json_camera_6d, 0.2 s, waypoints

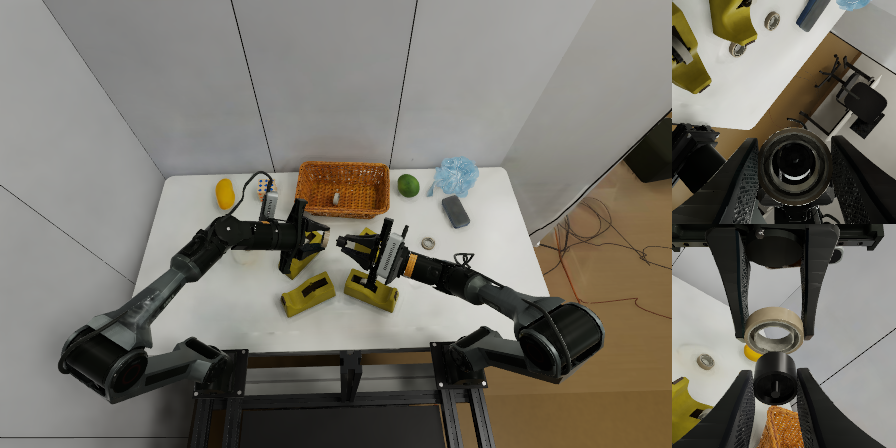R 28 45 783, -93 -30 22, 23 -93 -27, 23. L -35 29 785, 78 4 62, 26 -93 -26, 40. Camera 974, -2 -52 -86
{"right": {"position": [0.028, 0.045, 0.783], "rotation": [-0.290, 0.200, -0.936, 0.233, -0.934, -0.272], "gripper": 0.023}, "left": {"position": [-0.035, 0.029, 0.785], "rotation": [-0.565, -0.362, 0.741, 0.257, -0.931, -0.259], "gripper": 0.040}}

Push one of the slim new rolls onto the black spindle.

{"right": {"position": [0.029, 0.045, 0.783], "rotation": [-0.287, 0.201, -0.937, 0.228, -0.935, -0.271], "gripper": 0.000}, "left": {"position": [-0.011, 0.036, 0.780], "rotation": [-0.567, -0.357, 0.742, 0.253, -0.933, -0.255], "gripper": 0.033}}
